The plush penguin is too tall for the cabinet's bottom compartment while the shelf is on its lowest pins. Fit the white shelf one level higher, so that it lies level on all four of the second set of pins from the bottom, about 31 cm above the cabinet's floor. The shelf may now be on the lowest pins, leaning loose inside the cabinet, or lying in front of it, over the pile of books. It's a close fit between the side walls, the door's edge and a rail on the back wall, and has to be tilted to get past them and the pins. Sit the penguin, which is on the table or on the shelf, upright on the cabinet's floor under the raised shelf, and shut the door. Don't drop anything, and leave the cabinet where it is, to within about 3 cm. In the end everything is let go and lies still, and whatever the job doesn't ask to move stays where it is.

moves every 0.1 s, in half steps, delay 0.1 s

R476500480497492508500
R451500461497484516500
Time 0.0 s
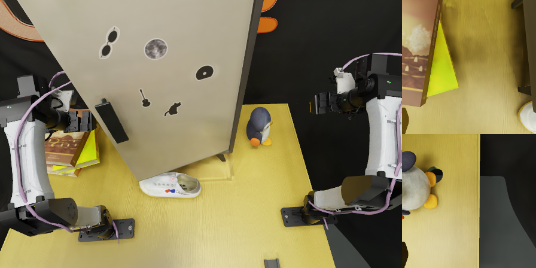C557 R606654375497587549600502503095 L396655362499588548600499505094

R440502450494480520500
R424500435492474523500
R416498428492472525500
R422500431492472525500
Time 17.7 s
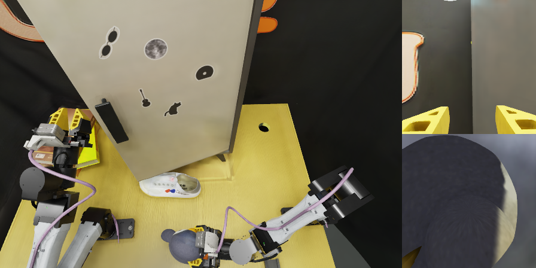C557 R485696273404527510510499599062 L415615346507454588600500491034

R449468465500482520500
R458474472500486518500
R462480478500488518500
R469482483503490514500
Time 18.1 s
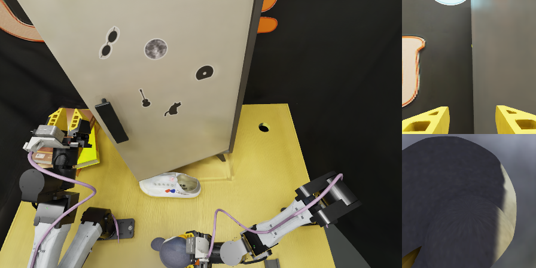C557 R479697269403525502503500600062 L414615346507452588600500492034

R477488488503492512500
R485494491503496510500
R487500493503496508500
R488504495503498506500
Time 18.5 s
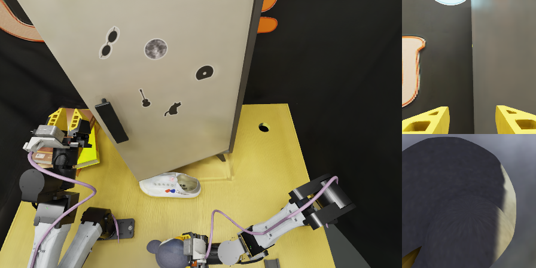C557 R477698268402521500500501600062 L414615346507452588600500492034

R490510495506498505500
R492512495506498503500
R494512495506498503500
R494512497506498501500
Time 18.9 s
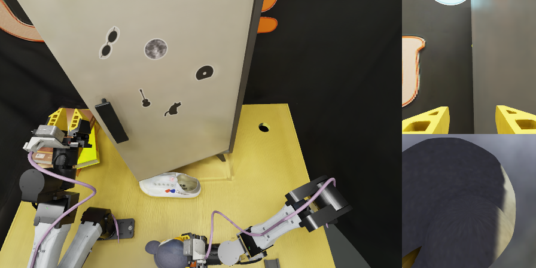C557 R476698267402519500500502600062 L414615346507452588600500492034

R496512498506498499500
R496512498506498499500
R496512498506498499500
R496510498506498499500
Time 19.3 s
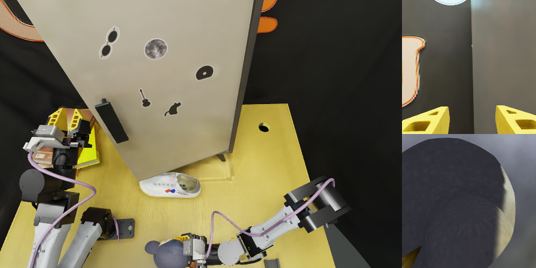C557 R476698267402518499500502600062 L414615346507452588600500492034

R498510498506498499500
R498510498506498497500
R498510500
R500508500
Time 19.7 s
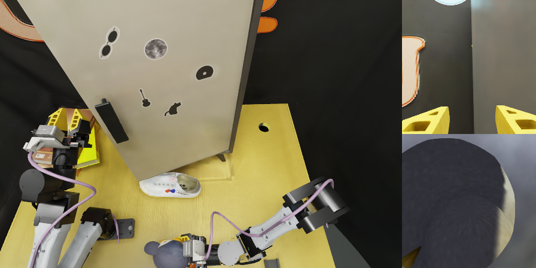C557 R476698267402518499499501600062 L414615346507452588600500492034

R500508502
R502508502
R502508502
R502508502
R502506502
R502508502
R502506502
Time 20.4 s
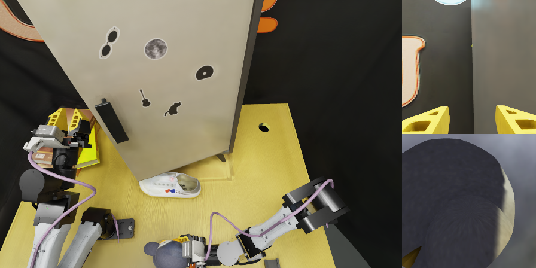C557 R475698267402518498498500600062 L414615346507452588600500492034

R502506502
R502506502
R502506502500502498533
R502506502500502498533
R500500502498500502519
R498480500495500510500
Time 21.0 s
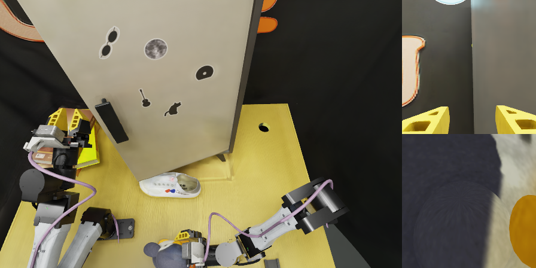C557 R476702267403523498498497600093 L414615346507452588600500492034

R498474500495500512500
R498474498495500512500
R498476498495500510500
R498482498495500508500
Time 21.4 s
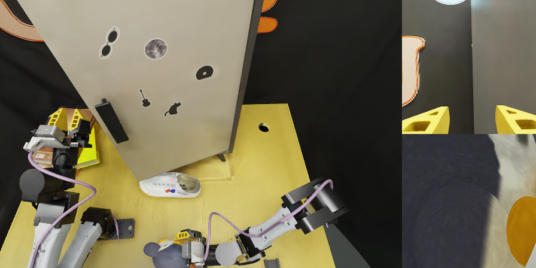C557 R476702267403522499498498600093 L414615346507452588600500492034

R530482501
R560480501
R564478504
R566452500497502506500
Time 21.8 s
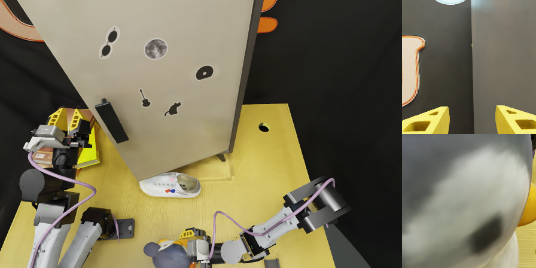C557 R481703268403523498498498600093 L414615346507452588600500492034

R568444500497502508500
R566454506499504506500
R567458516500504500500
R568462528501506494500
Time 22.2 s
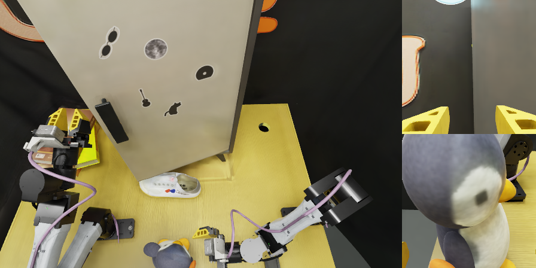C557 R492696268402519497496500600093 L414615346507452588600500492034

R567466532503506490500
R567466536503504488500
R567476540506502482500
R572484547508502477500
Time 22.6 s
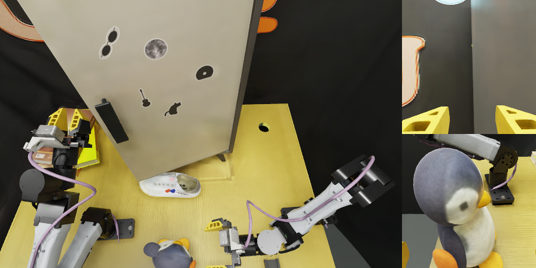C557 R501687272402518497498502600093 L414615346507452588600500492034

R557496537508502477500
R559502537508500475500
R563510540509500471500
R572498547509500471500
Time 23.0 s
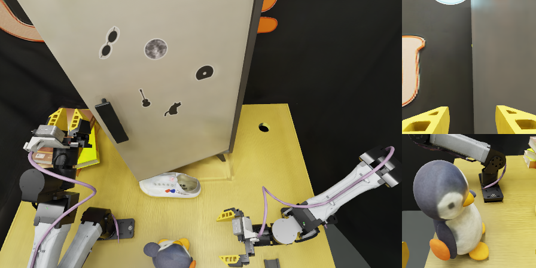C557 R510680278402522498499503600093 L414615346507452588600500492034

R561498536506498476500
R559496533508498475500
R561488534506498474500
R571470541506498476500
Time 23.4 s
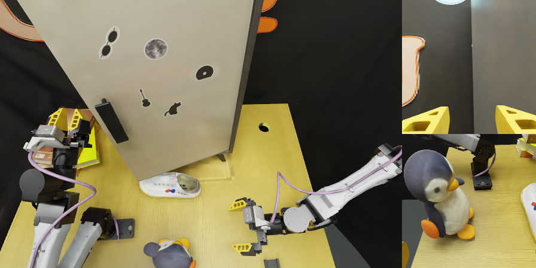C557 R519678284405530499499501600093 L414615346507452588600500492034

R559470535504498482500
R561476536504498480500
R567484536506496476500
R575476539504496476500
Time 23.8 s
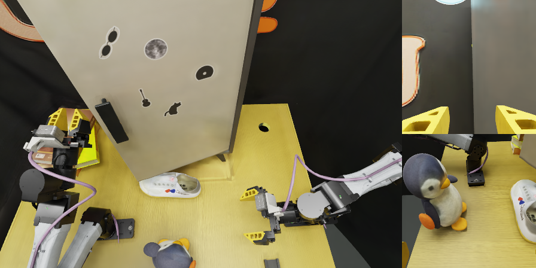C557 R527671290406534500500502600093 L414615346507452588600500492034

R565476532504496480500
R562478526504494482500
R556488521506492482500
R553494519508492483500
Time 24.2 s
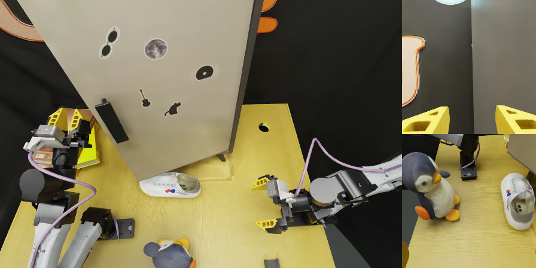C557 R535665296408538501502503600093 L414615346507452588600500492034

R549488514505492486500
R541486508505492488500
R537486507505492490500
R534488505505492492500
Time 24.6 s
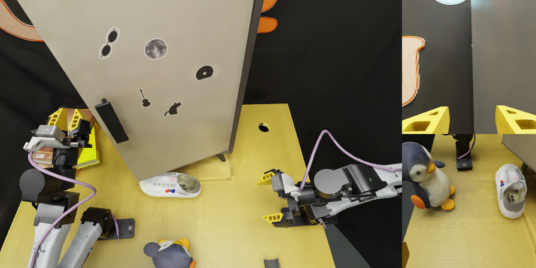C557 R540664299410544501502502600093 L414615346507452588600500492034

R533486507505494494500
R532484505502494496500
R532480505502494496500
R528482503502494496500
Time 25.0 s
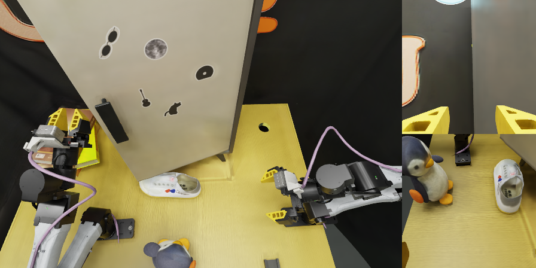C557 R543664301411546501502501600093 L414615346507452588600500492034

R522486496504492498500
R519490494504492498500
R516492495504494498500
R516490497
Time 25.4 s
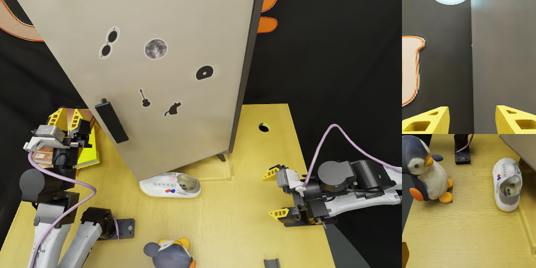C557 R544663302412547501501501600093 L414615346507452588600500492034

R516490497
R514488499
R510492499
R504498498
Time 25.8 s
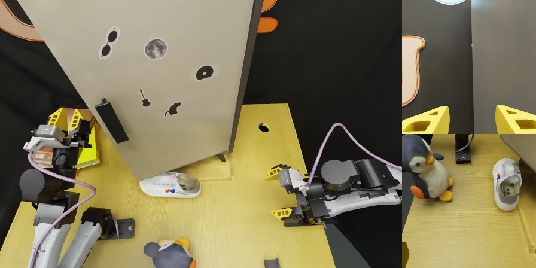C557 R545662302412547500500500600093 L414615346507452588600500492034

hold
hold
hold
hold
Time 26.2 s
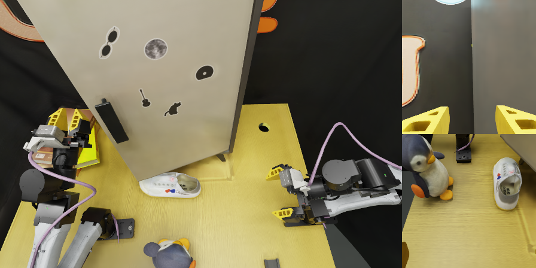C557 R546662301412548500500499600093 L414615346507452588600500492033

L529500495502514500500
L557498489504530498500
L576500487504540498500
L574496485508540499500
L568492484508538499500
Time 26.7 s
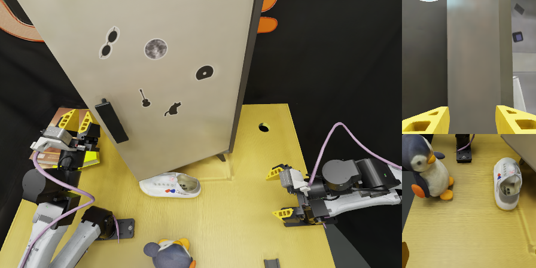C557 R546662301412548500499499600093 L424616344522452585597499474034

L566492486510538497500
L564494484506542499500
L564498480504544498500
L565498468502550500500
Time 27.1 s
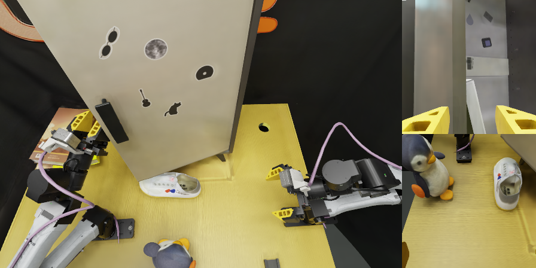C557 R546662301412548500499499600093 L433615342536450578591499458033

L570500458500558502500
L568506454498560504500
L563510447495560506500
L560512441495560506500
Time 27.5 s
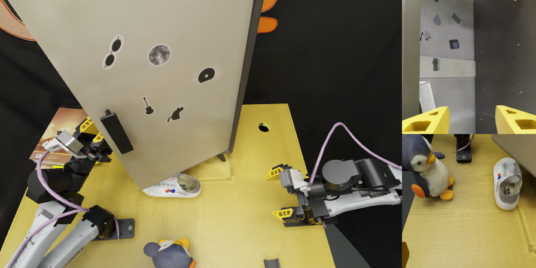C557 R546662301412548500499499600093 L440615337552449569580499440033

L558514435495560508500
L557518427495560510500
L557522421493560511500
L556524419493560513500
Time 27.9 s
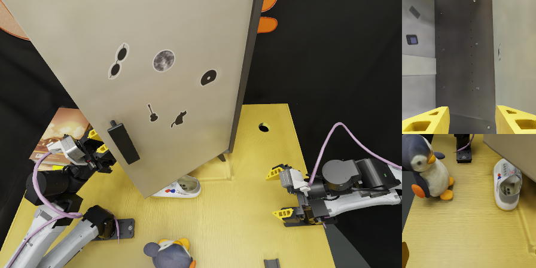C557 R546662301412548500499499600093 L447616329569451553561500421033

L556526419493558513500
L557526421493554515500
L560524419493550515500
L543518444497534514500
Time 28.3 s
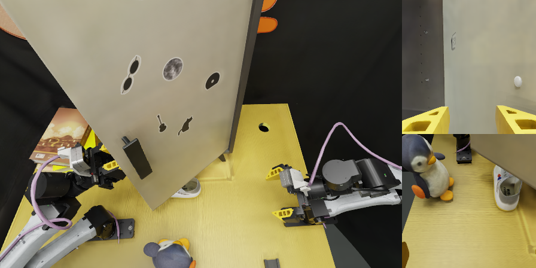C557 R546661301412547500499499600093 L457620314587458527530500405033

L542512456499524512500
L549508466501518512500
L554506461501520512500
L560504463503514510500
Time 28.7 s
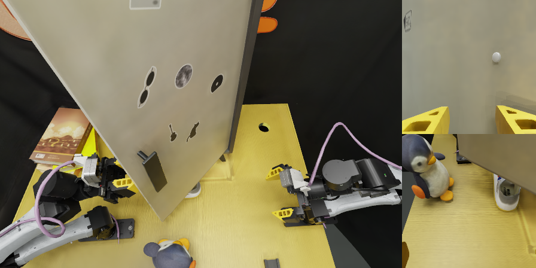C557 R546661301412547500499499600093 L464624305593464510511499401033

L561504467503510510500
L565500468503510508500
L569496470505508507500
L571490472506504505500
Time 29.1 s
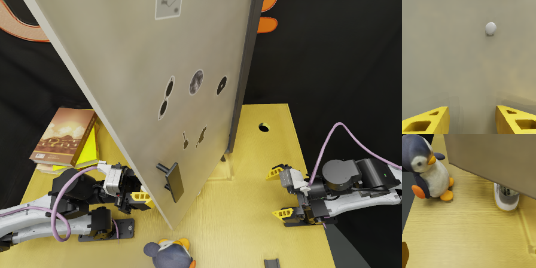C557 R546661301412547500499499600093 L477630296597475497496498400033

L567482470506504501500
L569478474506502499500
L570476478504498496500
L570474480504498496500
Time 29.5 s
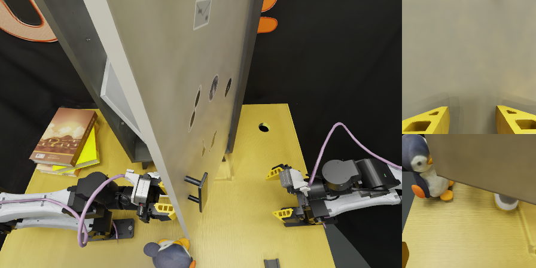C557 R546662301412547500499499600093 L488634290598484491491498400033

L574474481504496496500
L578476485504496498500
L576472487504494496500
L577472489502494498500
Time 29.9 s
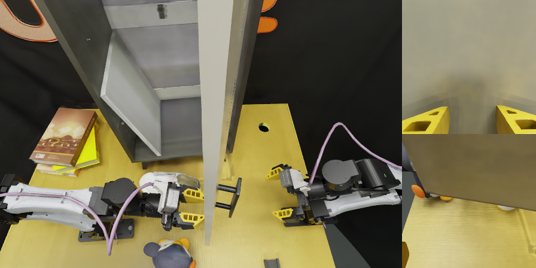C557 R546662301412547500499499600093 L503639286599493490490499401033

L579476491502494498500
L571478494502496498500
L564482498502496500500
L554482499502496498500
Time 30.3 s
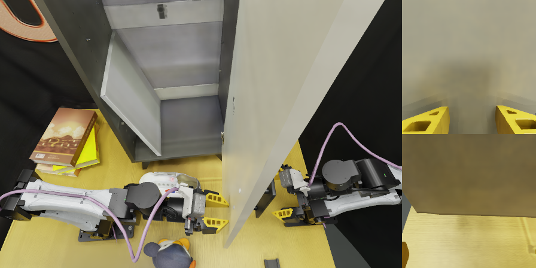C557 R546662301412547500499499600093 L515640284600498491491499400033

L546478498502498498500
L540482500502498498500
L528482501
L524484500
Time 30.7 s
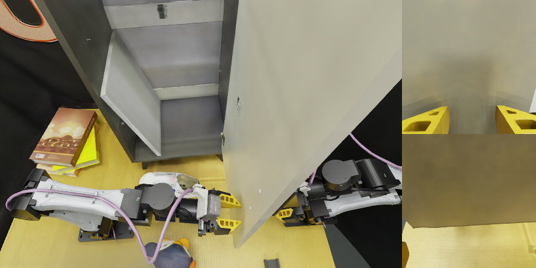C557 R546662301412547500499499600093 L522641283600501492492499400033

L524484502502498498500
L526484502
L528484501
L526486502
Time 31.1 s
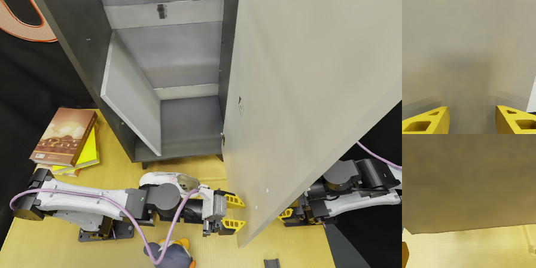C557 R546662301412547500499499600093 L524641283600502492492499400033

L528486503502498498500
L522482502
L516480503
L510480503
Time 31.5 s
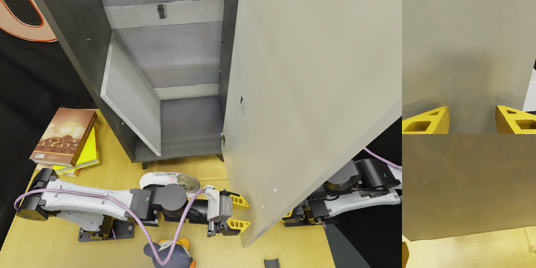C557 R546662301412547500499499600093 L527642283600503492492499400033

L510482503
L510482503
L510480503503498494500
L508484503
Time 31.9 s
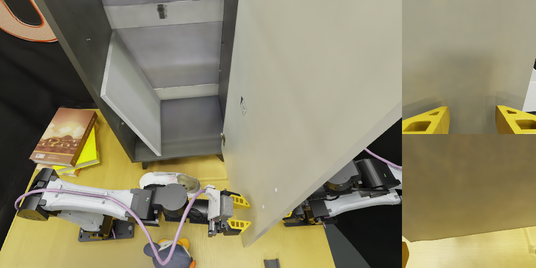C557 R546662301412547500499499600093 L527642283600503492492499400033

L506490503
L502492502
L502494502
L500494500
